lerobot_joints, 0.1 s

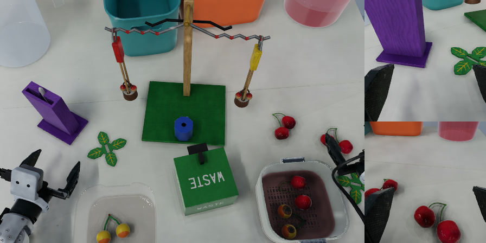R joints -15 -49 -30 40 27 2 51, 326 -398 82, 97 13 -22, 14 -99 2, 82. L joints -3 24 12 -9 -15 15 -27, 332 204 56, 91 -33 -23, -36 -93 -9, 82. Camera 80 -32 682, 45 -4 -89, -9 -100 0
{"right_j1.pos": -14.6, "right_j2.pos": -49.1, "right_j3.pos": -30.4, "right_j4.pos": 39.8, "right_j5.pos": 26.8, "right_j6.pos": 1.9, "right_j7.pos": 50.6, "right_grip.pos": 100, "left_j1.pos": -2.8, "left_j2.pos": 24.5, "left_j3.pos": 11.6, "left_j4.pos": -8.7, "left_j5.pos": -14.8, "left_j6.pos": 14.6, "left_j7.pos": -27.1, "left_grip.pos": 100}

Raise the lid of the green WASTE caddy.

{"right_j1.pos": -12.9, "right_j2.pos": -50.2, "right_j3.pos": -31.0, "right_j4.pos": 34.8, "right_j5.pos": 27.7, "right_j6.pos": 4.6, "right_j7.pos": 50.3, "right_grip.pos": 100, "left_j1.pos": -2.8, "left_j2.pos": 24.5, "left_j3.pos": 11.6, "left_j4.pos": -8.7, "left_j5.pos": -14.8, "left_j6.pos": 14.6, "left_j7.pos": -27.1, "left_grip.pos": 100}
